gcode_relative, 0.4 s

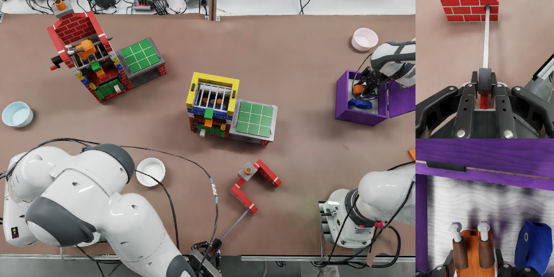R 510 -650 63, 0 16 -99, -100 3 0, 52. L -142 -4 41, 58 -51 -63, -68 -73 -4, 19. Camera -68 31 1063, 32 0 -95, 1 -100 0

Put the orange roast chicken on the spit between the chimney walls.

T1 G91 G1 X-0.8 Y0.1 Z2.3 A0.0 B0.0 C0.0 S4.8
T2 G91 G1 X0.0 Y0.0 Z0.0 A0.0 B0.0 C0.0 S0.1
